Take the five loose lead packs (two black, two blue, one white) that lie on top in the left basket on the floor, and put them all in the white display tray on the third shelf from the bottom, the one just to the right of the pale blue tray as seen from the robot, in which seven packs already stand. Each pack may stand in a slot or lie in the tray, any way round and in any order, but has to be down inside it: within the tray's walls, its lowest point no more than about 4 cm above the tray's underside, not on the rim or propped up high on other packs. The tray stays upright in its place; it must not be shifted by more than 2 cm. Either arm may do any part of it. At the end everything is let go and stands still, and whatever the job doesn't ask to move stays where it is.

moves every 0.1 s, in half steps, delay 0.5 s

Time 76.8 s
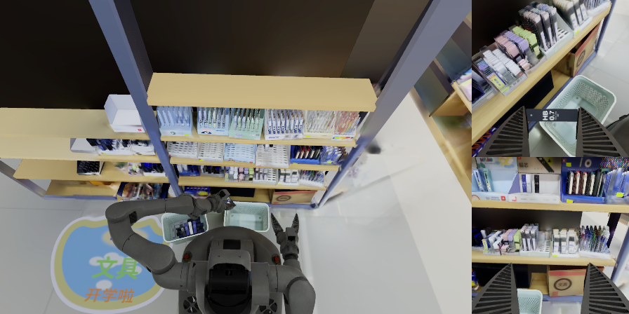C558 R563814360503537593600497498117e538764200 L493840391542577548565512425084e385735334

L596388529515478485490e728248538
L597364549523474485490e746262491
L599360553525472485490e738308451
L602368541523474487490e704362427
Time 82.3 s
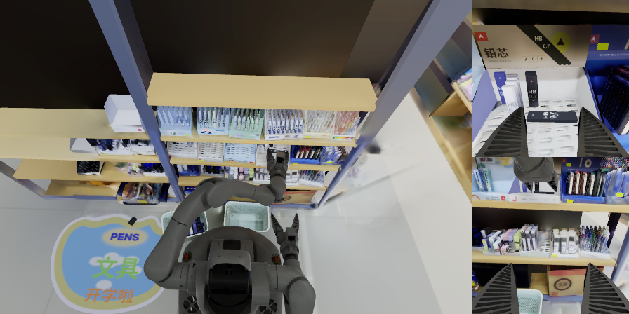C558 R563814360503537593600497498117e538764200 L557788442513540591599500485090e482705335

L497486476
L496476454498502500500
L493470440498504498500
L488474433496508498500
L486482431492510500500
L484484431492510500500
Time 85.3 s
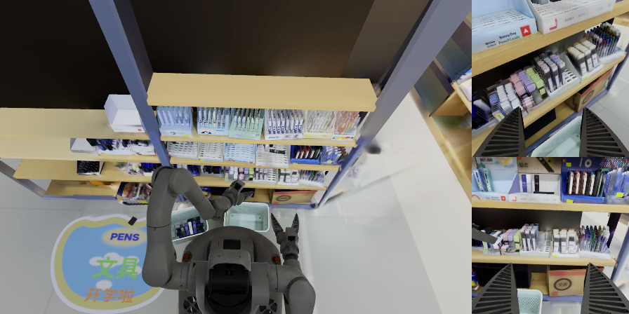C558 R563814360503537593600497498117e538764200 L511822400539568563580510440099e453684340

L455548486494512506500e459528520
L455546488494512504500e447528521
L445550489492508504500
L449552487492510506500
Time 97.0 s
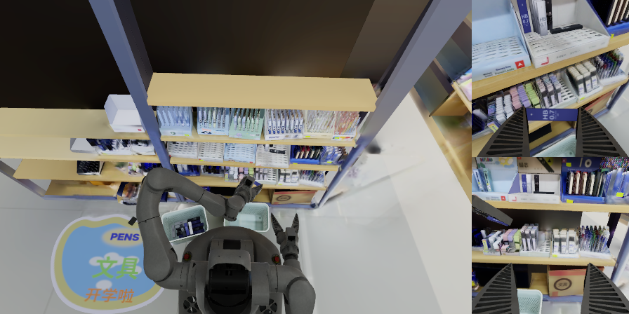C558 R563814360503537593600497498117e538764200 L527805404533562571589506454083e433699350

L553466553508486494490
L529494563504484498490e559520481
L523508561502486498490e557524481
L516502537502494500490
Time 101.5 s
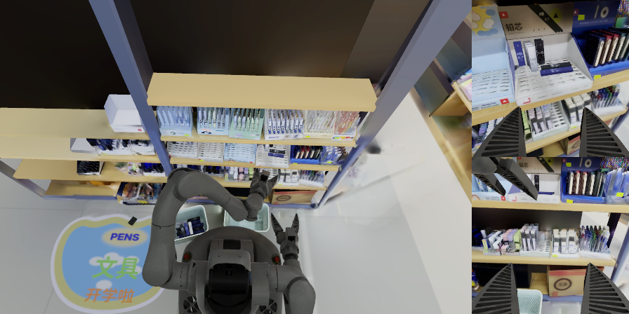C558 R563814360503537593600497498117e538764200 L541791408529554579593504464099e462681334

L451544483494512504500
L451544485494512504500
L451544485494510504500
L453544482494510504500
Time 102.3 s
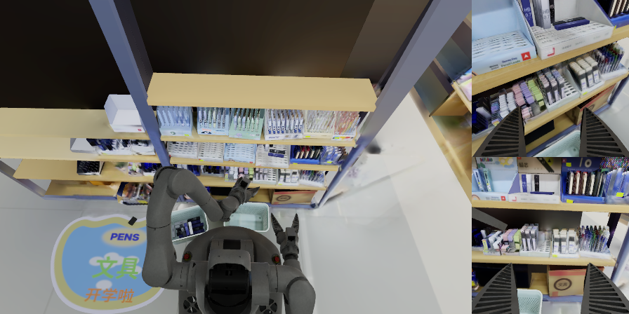C558 R563814360503537593600497498117e538764200 L519811403535563569586508449099e455681337

L453546480494512504500
L453550480494512504500e465526524
L455548484494510504500e457528524
L449550487492508506500
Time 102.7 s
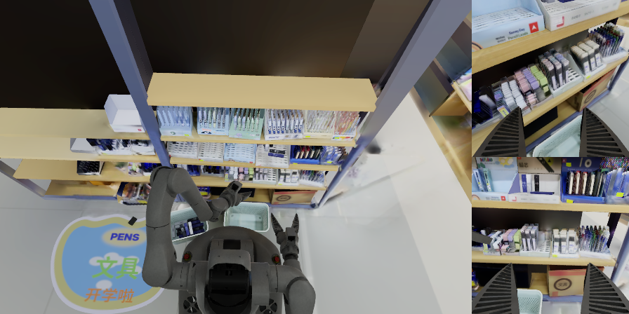C558 R563814360503537593600497498117e538764200 L508822400538567564581509442099e452685340

L449550485492510506500
L451550485494512504500e453530519
L451550485494510504500e429534520
L445552487492508506500
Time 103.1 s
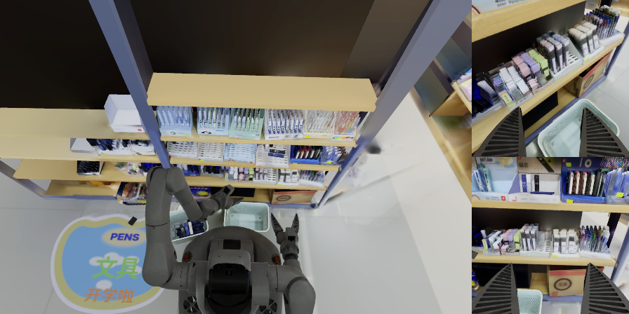C558 R563814360503537593600497498117e538764200 L498831396540571557575509435099e448689344

L443552487492508506500
L443552487494508504500e392538500
L441552487494506504500e400540495
L443552487492506504500
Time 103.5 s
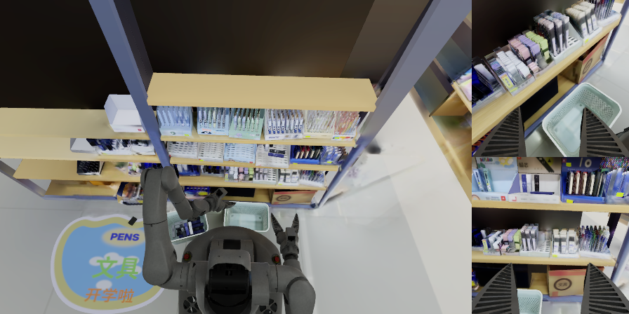C558 R563814360503537593600497498117e538764200 L489840394542575552570510429099e442694347

L449550487492508504500
L447552487494510506500
L443552485494510506500e443536487
L443552485492508506500e447536487
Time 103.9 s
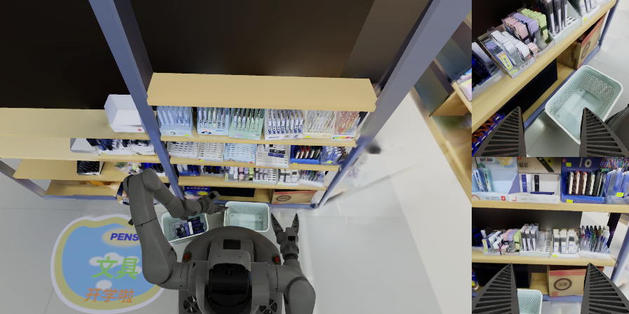C558 R563814360503537593600497498117e538764200 L479850391542579545564510424099e424700349

L445550487492508506500
L447550487494510506500
L447552487494510506500e463540488
L447552485494510504500e457542484
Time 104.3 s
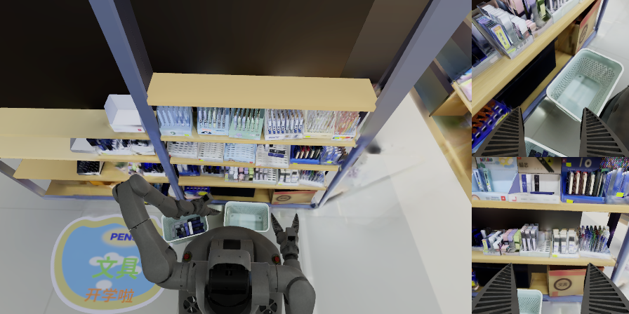C558 R563814360503537593600497498117e538764200 L467861388542582538557509418099e411708348

L443552485494508504500
L443554483492508506500
L449552485494510506500e473540487
L453550486494512504500e465544482
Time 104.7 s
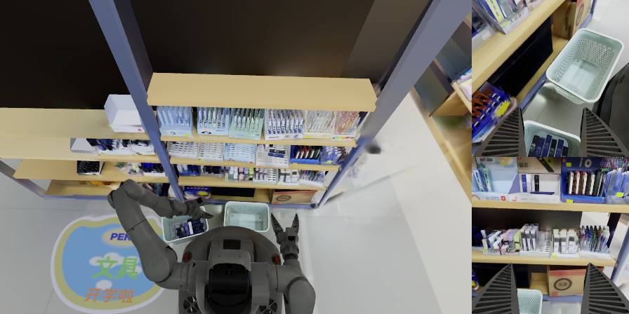C558 R563814360503537593600497498117e538764200 L456871385541586531550508414099e404714346

L441554483492508504500
L441554481492508506500
L453550486494508504500
L459552488496510504500e479550485
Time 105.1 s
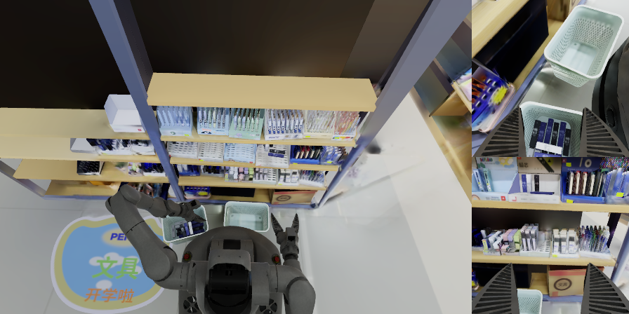C558 R563814360503537593600497498117e538764200 L446881383539589525543506410099e399722345

L465558488496510504500e477558481
L451568477492504504500
L459574476494504504500
L477570487496506502500
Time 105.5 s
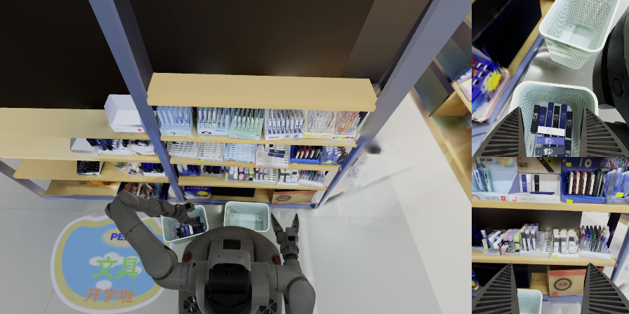C558 R563814360503537593600497498117e538764200 L434891379537591518537503407099e395730343

L489570489498506500500e518572497
L495566490e516570493
L495552482496502500500
L501540486
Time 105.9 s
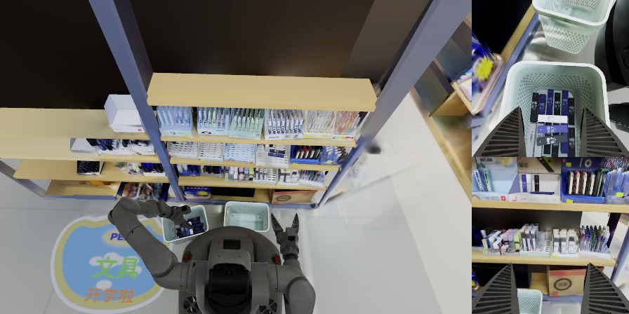C558 R563814360503537593600497498117e538764200 L426902378535593513531502405099e394740341

L510532499
L510530497
L510526497
L508520500
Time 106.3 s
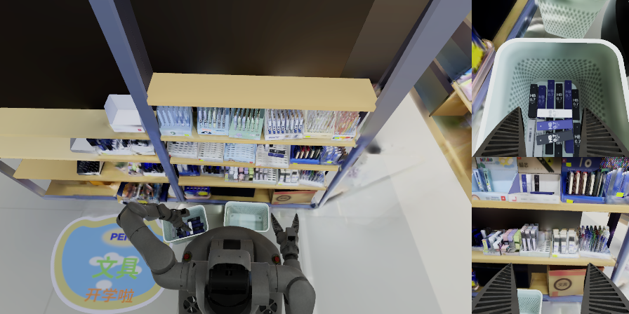C558 R563814360503537593600497498117e538764200 L422915377534593511529501404099e398753341

L508514500
L510510499
L510510501
L510510503
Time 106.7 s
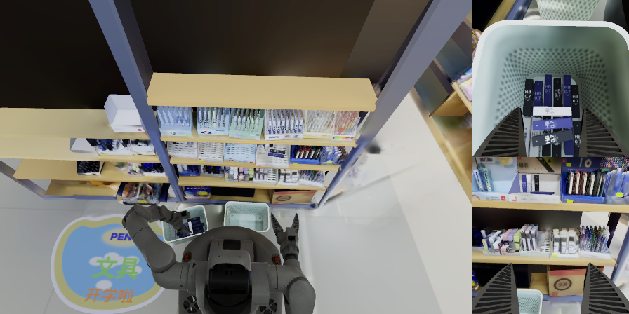C558 R563814360503537593600497498117e538764200 L421921376533594510528500404099e401760341

L510510501
L510508501
L510504501
L510500503
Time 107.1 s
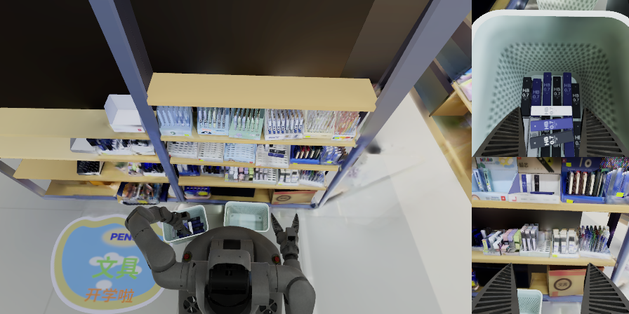C558 R563814360503537593600497498117e538764200 L421924376533594510528500404099e403763341

L510498503
L510496503
L510496503
L508498504
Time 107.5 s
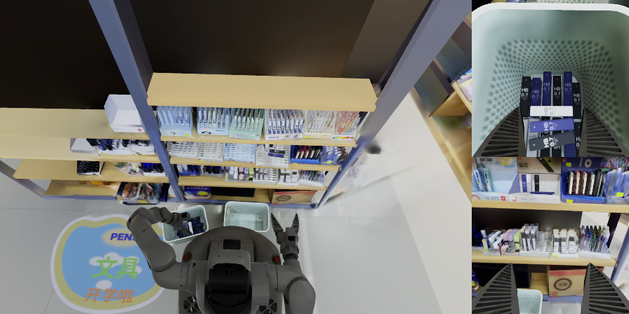C558 R563814360503537593600497498117e538764200 L421926376533594510528500404099e404766340

L506498504
L504498502
hold
hold
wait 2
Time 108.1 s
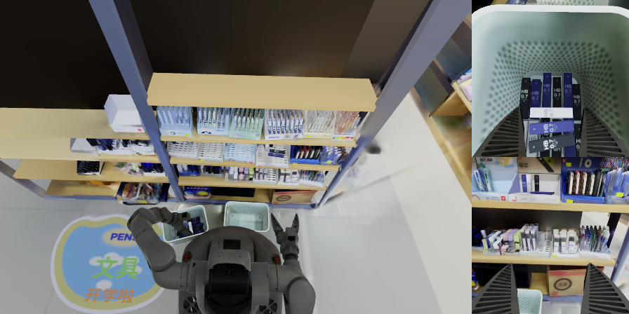C558 R563814360503537593600497498117e538764200 L422926376534593510528500404099e404766340

L500510500
L500518500
L500530496
L502534496
L502534492
L500532492
L500526492
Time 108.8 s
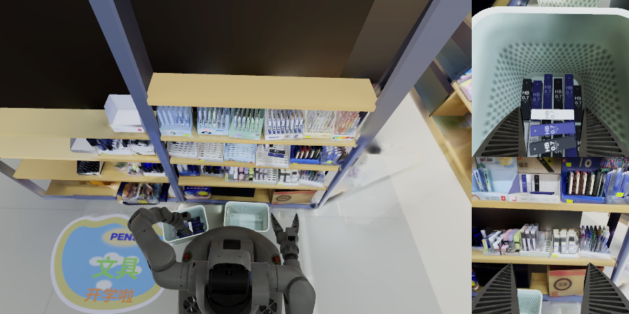C558 R563814360503537593600497498117e538764200 L423927377534593511528500404099e405768340

L502522492
L502514494
L500510496
L500504496500500500460
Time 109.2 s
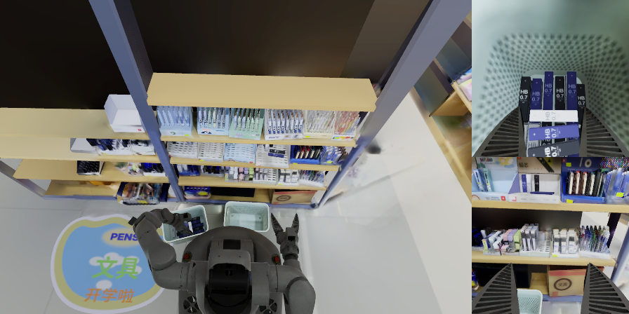C558 R563814360503537593600497498117e538764200 L423932377534593511528500404099e409775337

L500502496500500500460
L500502498500500500476
L496502498500500502477
L498502498500500500477
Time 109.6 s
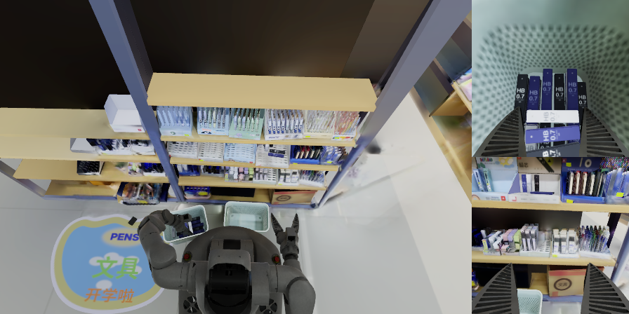C558 R563814360503537593600497498117e538764200 L423936377534593510528500404099e412780335

L498492498
L498482498
L496454500
L494432504
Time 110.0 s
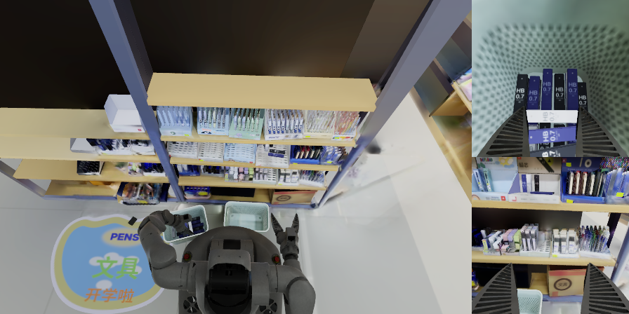C558 R563814360503537593600497498117e538764200 L423936377535593511528500404083e413780335

L495408512
L497394516
L497392518
L499394518
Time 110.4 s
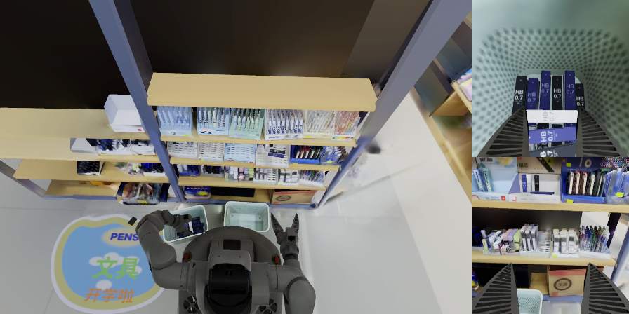C558 R563814360503537593600497498117e538764200 L424934375535593510528500404083e410776337

L497410516
L499426516e455432476
L499450512e465458476
L494470504
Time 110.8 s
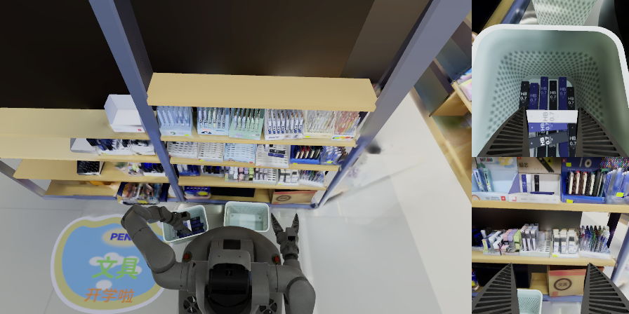C558 R563814360503537593600497498117e538764200 L423917374535593509528499404083e399756341

L494488498
L496496498
L498500496
L498502496
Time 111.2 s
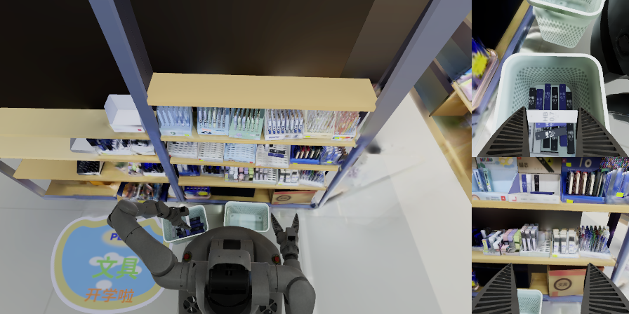C558 R563814360503537593600497498117e538764200 L423901376535593510528500404083e391741339

L498502496
L498502498
hold
hold
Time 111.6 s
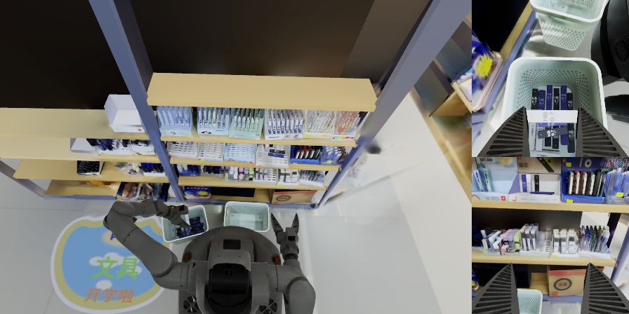C558 R563814360503537593600497498117e538764200 L423898377535593511529501404083e389738337

hold
L508492502502498500490
L518482505502496498490
L543460514506492496490
L561442521508486494490
L577426526509482489490
L582418530509482489490e468464466
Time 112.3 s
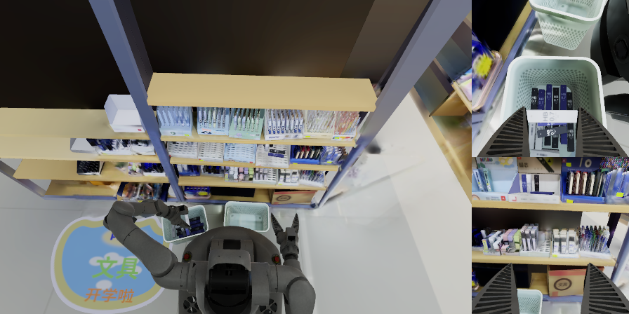C558 R563814360503537593600497498117e538764200 L423898377535593511529501404083e388737337

L584416528509482489490e470468466
L583416526509480489490
L585418525509480489490
L588414529511482489490
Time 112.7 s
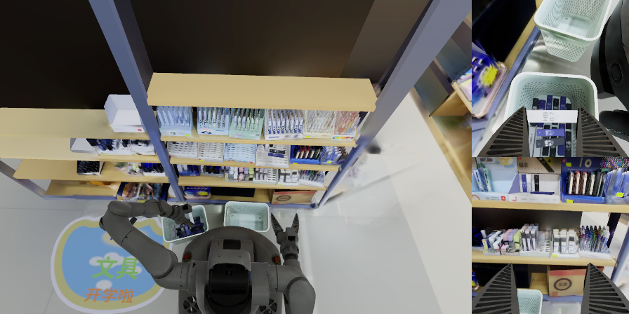C558 R563814360503537593600497498117e538764200 L432890378537592517535503406083e386732335

L585416525510482491490
L585418523509482489490
L587420523509484489490
L587420521509484489490
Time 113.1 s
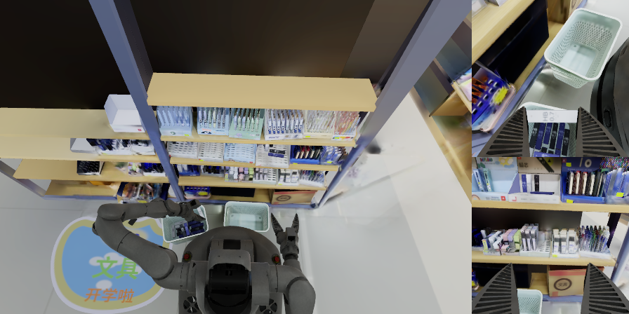C558 R563814360503537593600497498117e538764200 L449875383540588527547506412083e381726330

L587420519510484491490
L589422517509484489490
L593420519509484489490
L591422519509484489490
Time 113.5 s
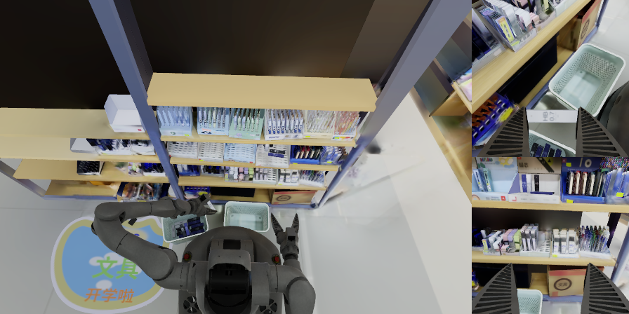C558 R563814360503537593600497498117e538764200 L466858389541582539559508420083e381722329

L593422517509484489490
L593422517509484487490
L593422517509484487490
L591424517509484489490
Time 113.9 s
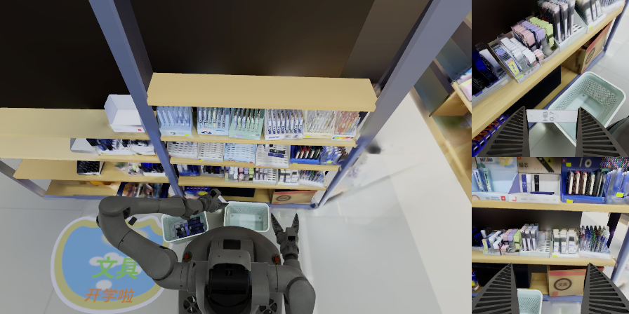C558 R563814360503537593600497498117e538764200 L482843394540577550569510429083e386719334

L593424515509484489490
L593424515507482490490
L591424517507482490490e667382519
L596406529515484489490
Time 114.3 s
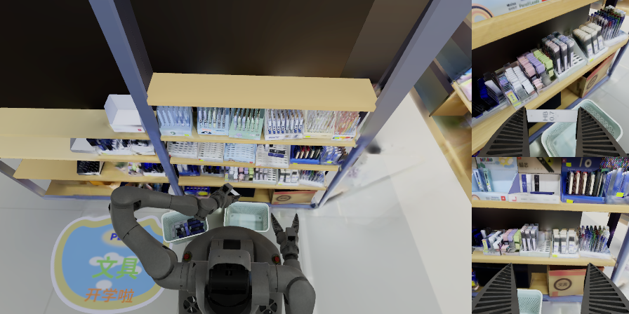C558 R563814360503537593600497498117e538764200 L499826399538570560578510439083e396716342

L600394535517486489490
L596404529515484489490
L594408527513482489490e633432445
L593410525513484489490
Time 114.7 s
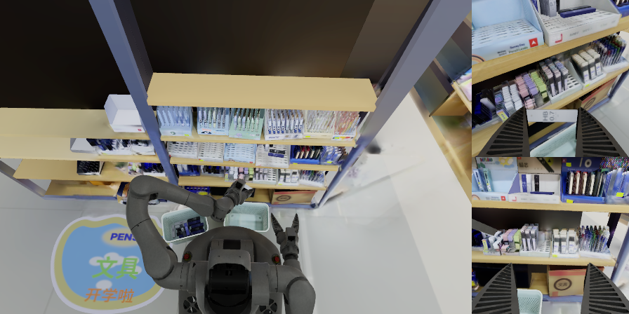C558 R563814360503537593600497498117e538764200 L515813401534565567586506450083e415710349

L582426532510486491490
L562448539506484494490e572486462
L536472528502490498490e552486467
L532484534500492498490
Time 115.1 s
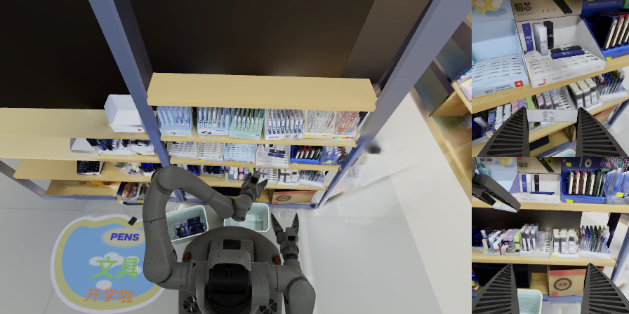C558 R563814360503537593600497498117e538764200 L530799406530558575592504460083e442691346

L527492551496488500490
L520498535496490500490e531508488
L514506529496492500490e528510491
L512506537496492500490
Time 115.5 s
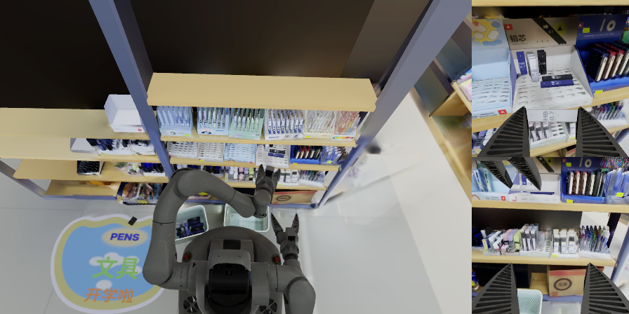C558 R563814360503537593600497498117e538764200 L544785412523553582596501472083e461685338

L510508540494492500490
L507510524496494500490
L507510516
L505510516498498500490
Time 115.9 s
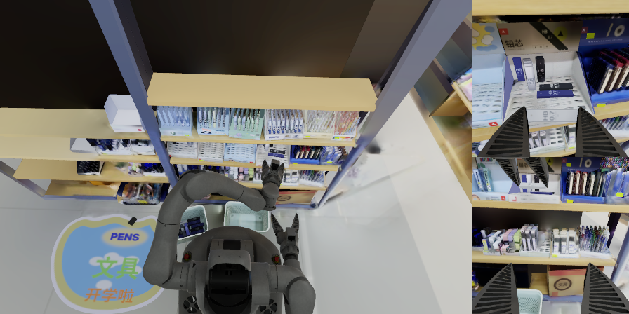C558 R563814360503537593600497498117e538764200 L550784420518554582598501478083e468686335

L503510516
L503508512498498500490
L500508508
L500506508e497514510
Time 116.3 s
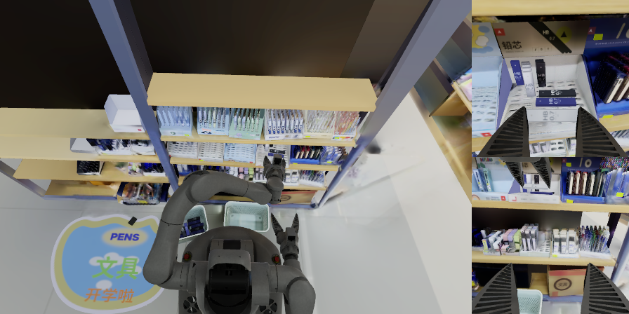C558 R563814360503537593600497498117e538764200 L551785426514556582598501483083e471689335

L502508508e497514512
L503508510
L503506510
L502502506498498498514
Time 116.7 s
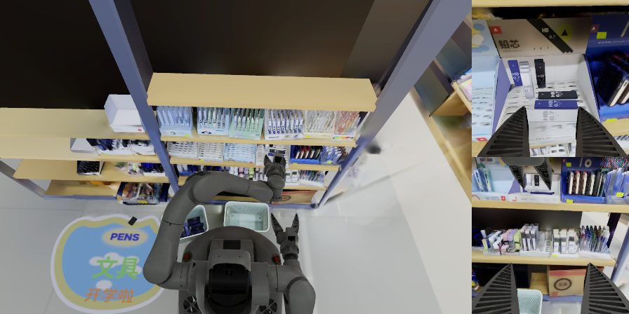C558 R563814360503537593600497498117e538764200 L552786429513557581599501483083e473691336

L502500502500498498508
L502500500500500498507
hold
hold
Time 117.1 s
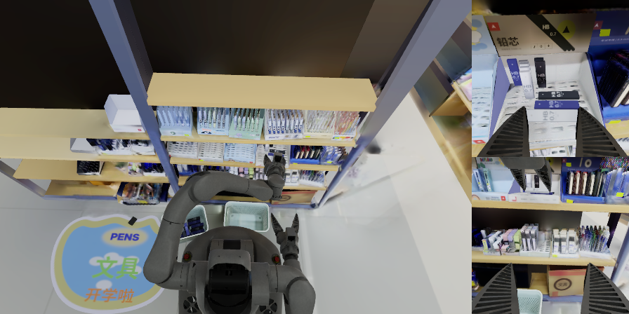C558 R563814360503537593600497498117e538764200 L552788430513557581599502484083e472693337

hold
hold
hold
hold
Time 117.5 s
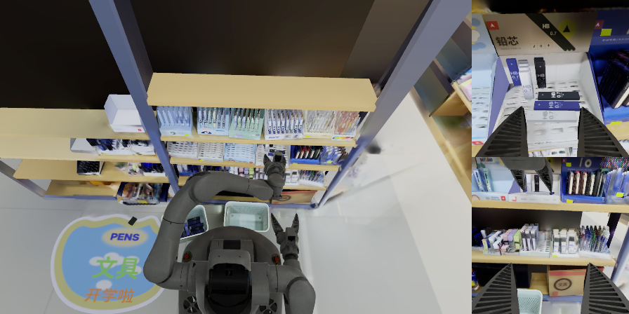C558 R563814360503537593600497498117e538764200 L552788431512557581599501484090e473694337

hold
L499494488
L497486476
L492476456502502500500
L487472443504504500500
L483476437508512500500
L481480437512516497500
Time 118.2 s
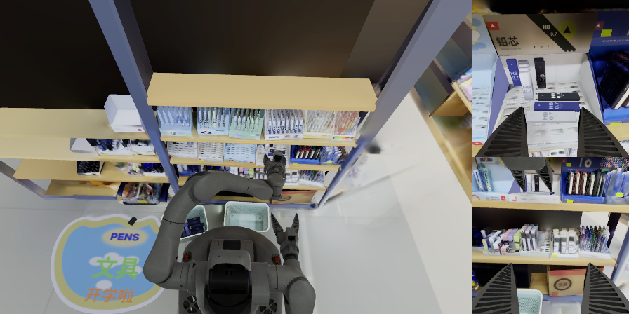C558 R563814360503537593600497498117e538764200 L552788431513557581599501484090e472694337

L467498444508516500510e479456477
L457514450504516502510e483458475
L450524467502514504507
L447534479498512504500
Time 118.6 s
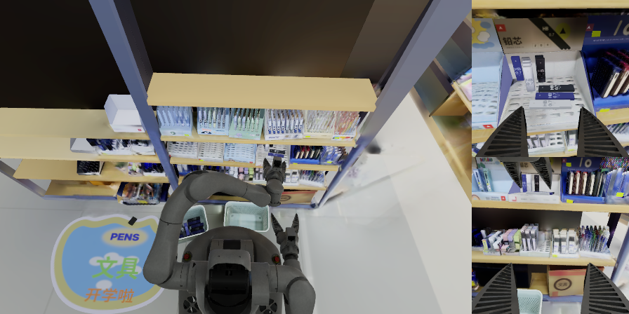C558 R563814360503537593600497498117e538764200 L551785423514557581598500482090e470689336

L445542485496510504500
L445542487494510504500e482488499
L447544487494510504500e488488495
L447540489496508506500
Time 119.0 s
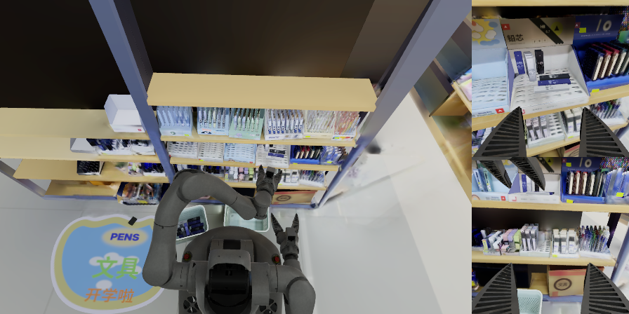C558 R563814360503537593600497498117e538764200 L544786410525553581595502470098e465681333

L449542487496510506500
L449544487494510504500
L447544487494508504500
L449544487494510504500
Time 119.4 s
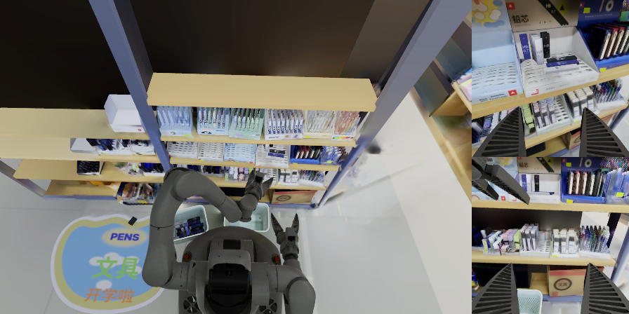C558 R563814360503537593600497498117e538764200 L534795406530556577592503462098e460680334

L449546485494510506500
L447546487494508506500
L449544487494510504500
L447546485494510504500
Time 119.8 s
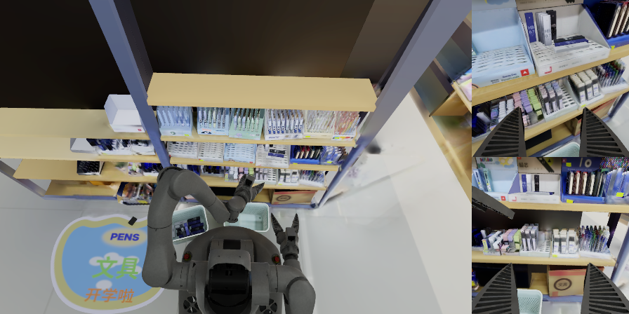C558 R563814360503537593600497498117e538764200 L523805404533560573590505456098e457680335

L449546485494510504500
L451548485494510504500
L449548485494508506500
L449548485494508506500e469526524
